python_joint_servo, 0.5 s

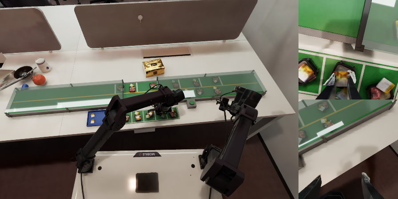R joints -35 51 48 -46 -7 -6, 225 -434 167, 57 -28 -77, -44 -90 0, 57. L joints -60 136 120 -68 -19 -74, 289 -91 30, 28 7 -96, 25 -97 0, 19. Camera -166 0 866, 54 -2 -84, -3 -100 1
right.servo_j([-0.607, 0.883, 0.831, -0.802, -0.116, -0.106])
right.gripper.move(0.057)
left.servo_j([-1.045, 2.371, 2.087, -1.180, -0.335, -1.284])
left.gripper.move(0.019)

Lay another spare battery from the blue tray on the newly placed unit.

right.gripper.move(0.058)
left.servo_j([-1.045, 2.371, 2.089, -1.184, -0.335, -1.283])
left.gripper.move(0.032)
